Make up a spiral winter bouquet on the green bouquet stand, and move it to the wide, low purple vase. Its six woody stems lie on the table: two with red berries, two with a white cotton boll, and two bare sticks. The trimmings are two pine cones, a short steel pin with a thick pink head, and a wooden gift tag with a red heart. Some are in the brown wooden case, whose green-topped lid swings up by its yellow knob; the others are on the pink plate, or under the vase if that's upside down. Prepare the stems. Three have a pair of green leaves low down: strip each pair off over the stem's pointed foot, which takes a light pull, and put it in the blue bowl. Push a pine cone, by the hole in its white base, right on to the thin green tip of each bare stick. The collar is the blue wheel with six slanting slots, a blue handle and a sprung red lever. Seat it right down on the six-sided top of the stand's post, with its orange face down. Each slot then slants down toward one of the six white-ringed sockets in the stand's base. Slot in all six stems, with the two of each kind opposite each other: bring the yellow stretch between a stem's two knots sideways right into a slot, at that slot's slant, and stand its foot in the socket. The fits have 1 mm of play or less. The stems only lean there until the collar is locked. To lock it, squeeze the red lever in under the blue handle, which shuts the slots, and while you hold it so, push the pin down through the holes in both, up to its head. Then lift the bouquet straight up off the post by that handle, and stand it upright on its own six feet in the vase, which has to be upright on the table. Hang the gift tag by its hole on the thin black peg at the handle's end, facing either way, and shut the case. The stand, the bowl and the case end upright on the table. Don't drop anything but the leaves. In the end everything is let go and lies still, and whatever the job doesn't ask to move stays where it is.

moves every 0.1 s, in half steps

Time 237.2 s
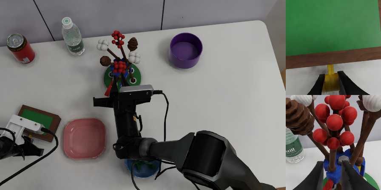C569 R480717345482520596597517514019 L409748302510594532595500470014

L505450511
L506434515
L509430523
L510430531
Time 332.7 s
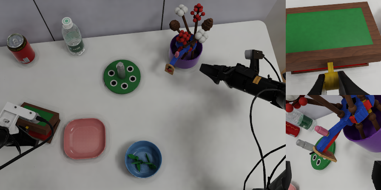C569 R547716352423535553557576532085 L409736306511594532595499468014

L486564468
L488558478
L490552485
L491540489
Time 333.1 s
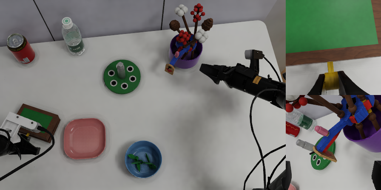C569 R547716352423535553557576532085 L408743303511594532595500468014

L491532491
L493520493
L495512493
L495508493
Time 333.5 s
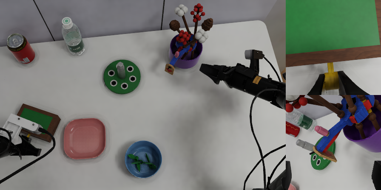C569 R547716352423535553557576532085 L408746303512594533594500467014

L495508491
L495508491498496502521
L495508491498496502521
L499508492498498500510
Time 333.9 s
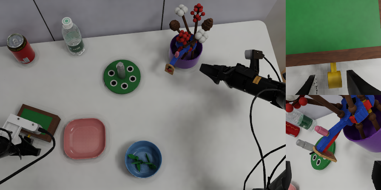C569 R547716352423535553557576532085 L407747303510594533595501468034

L501506492
L503504494
hold
hold
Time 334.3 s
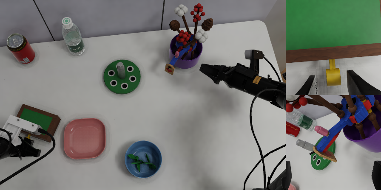C569 R547716352423535553557576532085 L407747302510594533595500469034

hold
L500482496
L499466492
L496442483
L492426479
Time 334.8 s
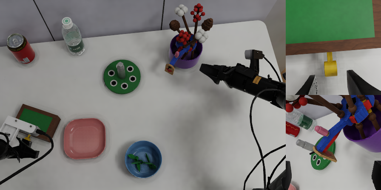C569 R547716352423535553557576532085 L407743300511594532595500469034

L490428481
L490436483
L493458489
L494474497
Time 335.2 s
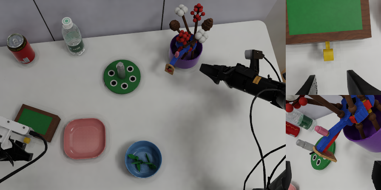C569 R547716352423535553557576532085 L406735297511594532595499469034

L496484502
L495486505
L495488505
L495488505
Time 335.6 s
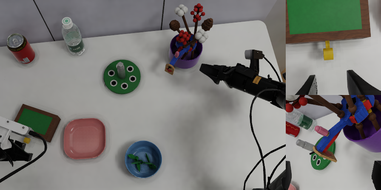C569 R547716352423535553557576532085 L406734297511594532595500469034

L495490505
L498494504
hold
hold
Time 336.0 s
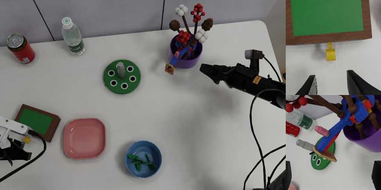C569 R547716352423535553557576532085 L406733297510594533595500469034

hold
hold
hold
hold
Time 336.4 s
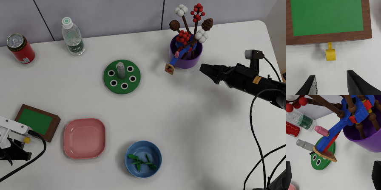C569 R547716352423535553557576532085 L406733297510594533595500469034

hold
hold
hold
hold
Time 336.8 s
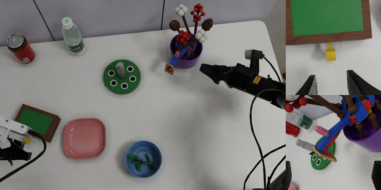C569 R547716352423535553557576532085 L406733297510594533595500469034

hold
hold
hold
hold
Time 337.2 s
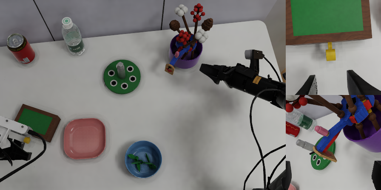C569 R547716352423535553557576532085 L406733297510594533595500469034

done
